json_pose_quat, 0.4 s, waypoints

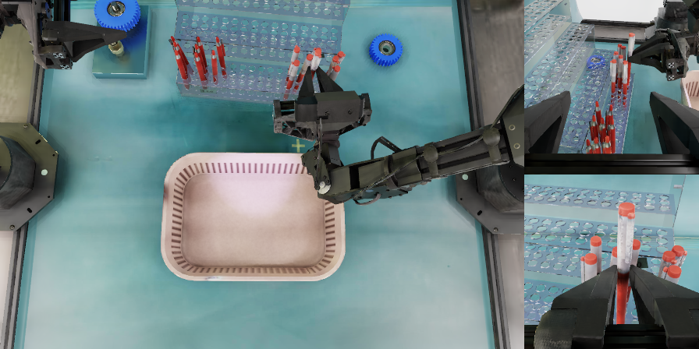R 154 -92 141, 97 9 -21, 9 -100 0, 8. L 178 195 272, 10 -99 -13, -100 -10 1, 62. Camera -161 6 793, 21 -2 -98, 0 -100 2
{"right": {"position": [0.154, -0.092, 0.141], "rotation": [0.030, -0.776, -0.035, -0.629], "gripper": 0.008}, "left": {"position": [0.178, 0.195, 0.272], "rotation": [0.445, 0.560, -0.503, 0.486], "gripper": 0.062}}

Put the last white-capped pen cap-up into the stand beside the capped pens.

{"right": {"position": [0.154, -0.092, 0.128], "rotation": [0.028, -0.774, -0.038, -0.632], "gripper": 0.000}, "left": {"rotation": [0.445, 0.561, -0.502, 0.485], "gripper": 0.064}}
